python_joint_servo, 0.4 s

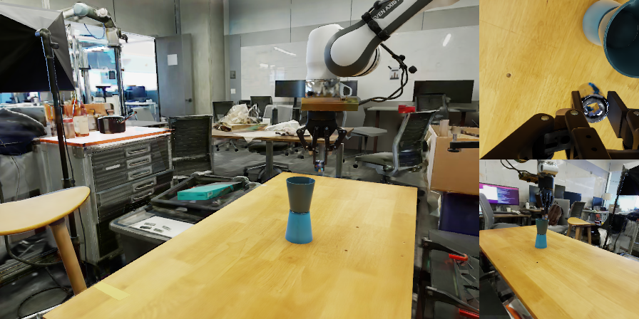R joints -9 -5 6 -134 0 130 66, 492 -26 216, 0 0 -100, 94 34 0, 27. Camera 246 815 406, 51 -84 -21, -86 -51 -2
arm.servo_j([-0.162, -0.085, 0.111, -2.342, 0.007, 2.264, 1.158])
arm.gripper.move(0.027)

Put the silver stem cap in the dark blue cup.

arm.servo_j([-0.122, -0.019, 0.159, -2.256, -0.003, 2.238, 1.266])
arm.gripper.move(0.000)
